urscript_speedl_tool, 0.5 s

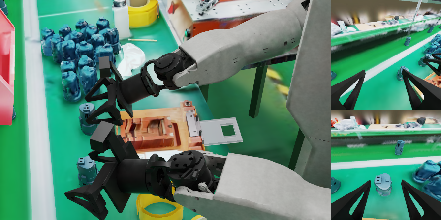R -173 693 755, -90 41 -14, -15 0 99, 72. L -144 613 494, -88 37 31, 34 0 94, 89. Camera 755, 0 68 73, 100 0 0

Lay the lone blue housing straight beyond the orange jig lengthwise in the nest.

speedl(in_tool([0.000, 0.000, 0.007, 0.00, -0.01, 0.00]), a=5) # right
rq_move(92) # right
speedl(in_tool([0.000, 0.000, 0.000, 0.00, 0.00, 0.00]), a=5) # left
rq_move(2) # left
